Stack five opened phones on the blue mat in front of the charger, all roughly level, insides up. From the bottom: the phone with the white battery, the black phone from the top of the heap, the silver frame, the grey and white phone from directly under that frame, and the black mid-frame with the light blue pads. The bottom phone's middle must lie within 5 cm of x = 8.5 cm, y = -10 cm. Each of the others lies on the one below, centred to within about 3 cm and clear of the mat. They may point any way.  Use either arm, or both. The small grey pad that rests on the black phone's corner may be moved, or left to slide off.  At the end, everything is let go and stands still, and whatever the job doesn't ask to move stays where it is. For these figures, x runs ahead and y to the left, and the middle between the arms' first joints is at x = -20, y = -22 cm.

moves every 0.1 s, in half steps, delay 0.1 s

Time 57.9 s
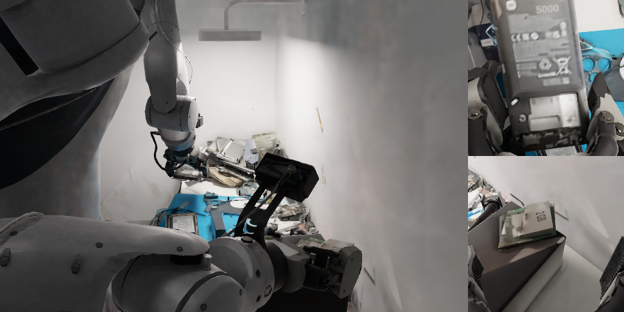C519 R529573366565525572574501433121e413535311 L471598495507579561598505482080e450482497

L494512420e544510440
L497506451500500500490
L497510451500498497490
L496512438500496497490e531516447
L494516420499496499490e535520434
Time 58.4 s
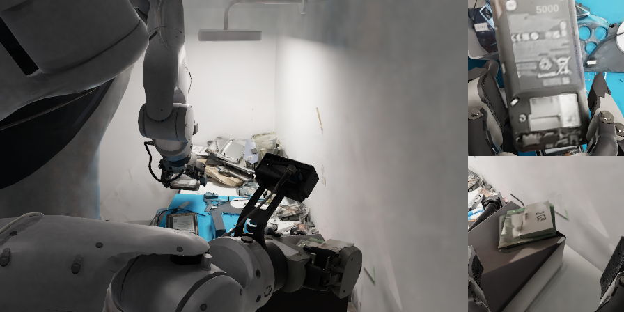C519 R529573366565525572574501433121e413535311 L469600478506579561599503487080e457486486

L502508449
L499514449500498500490
L497520439500494500490
L497526422499492499490
L496516449
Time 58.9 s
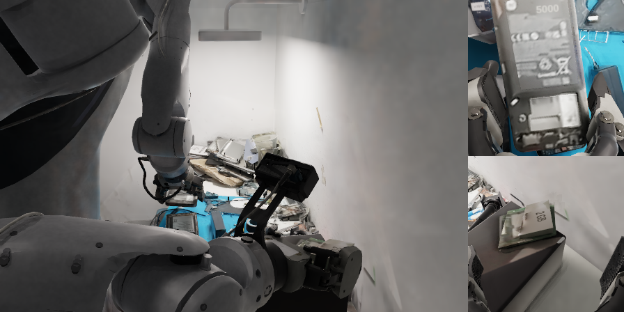C519 R529573366565525572574501433121e413535311 L470603465505579562600502491080e463491476

L496524460500492503490
L496532466502488504490
L498534462500490503490e500558489
L496528469500492503490e496552496
L495526473497492503490
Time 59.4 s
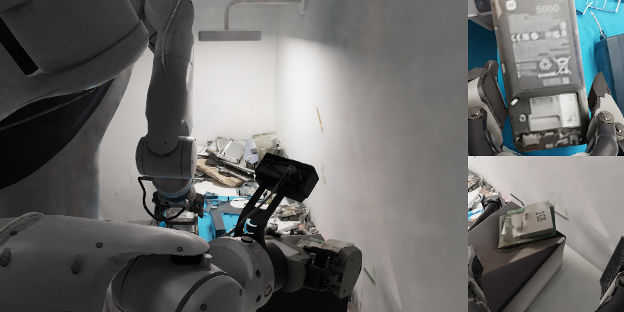C519 R529573366565525572574501433121e413535311 L470610456498578562600503499080e464502470

L497518480499494501490
L495516487
L496516493
L497516497e494524506
L499514499e493524507
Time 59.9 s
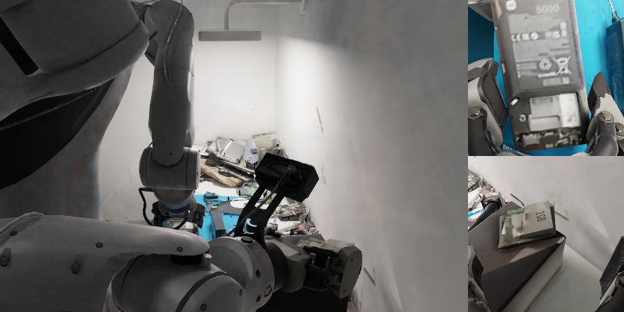C519 R529573366565525572574501433121e413535311 L470614453496578562600503502080e464507469

L494516497
L497514497
L497508500
L499504499
L497502497
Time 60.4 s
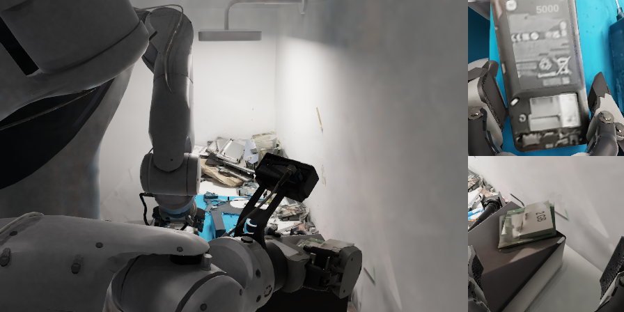C519 R529573366565525572574501433121e413535311 L469616453496579562600504502080e463510469

L497502497
L497502497
L497502497
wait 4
L499506501
L499512501
L500508500500498500514
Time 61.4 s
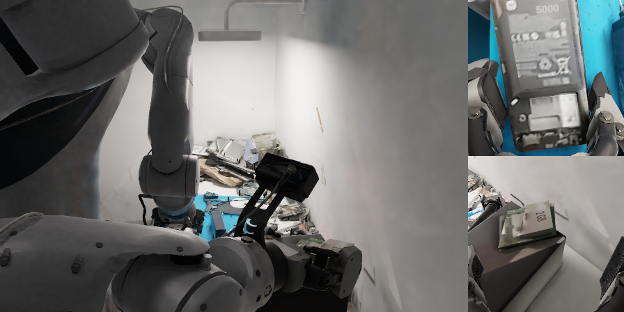C519 R529573366565525572574501433121e413535311 L469617453496578562600504502080e463511469

L501502499500500500513
L501500499500500500510
hold
hold
hold
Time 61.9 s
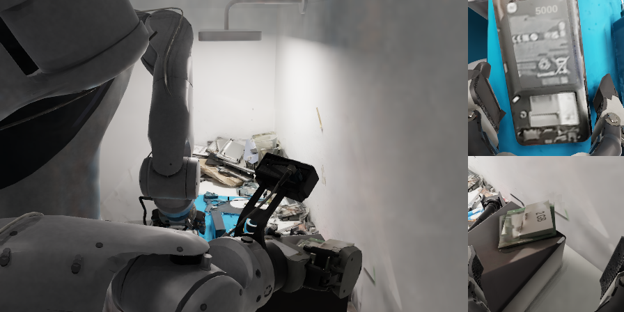C519 R529573366565525572574501433121e413535311 L469617453496578562600504502092e463511469

hold
L500492500
L500484500
L500468500
L501456501
L503458528496504499500
L505464555491508497500
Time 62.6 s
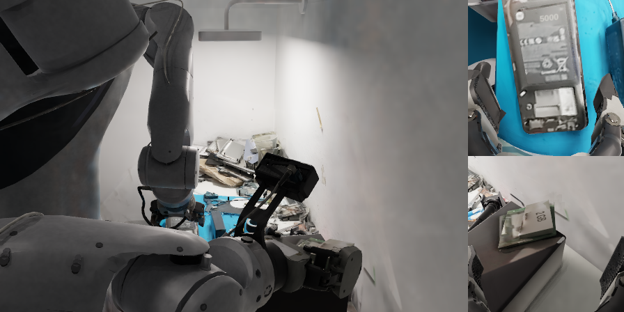C519 R529573366565525572574501433121e413535311 L469610454497579561600504501092e463505472

L504464571493508496500
L502474547
L501482548499504499500e493448521
L500484561494506500500e487440529
L502478582496506499500
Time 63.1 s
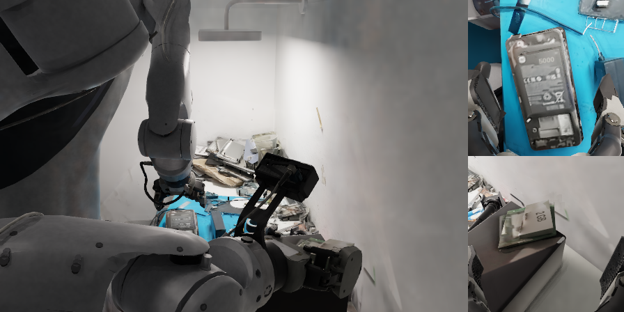C519 R529573366565525572574501433121e413535311 L469605466501582557600502495092e460495482

L500484555
L497488552499502499500
L500488561496504499500e474458533
L499484579496502499500e464452543
L500488552
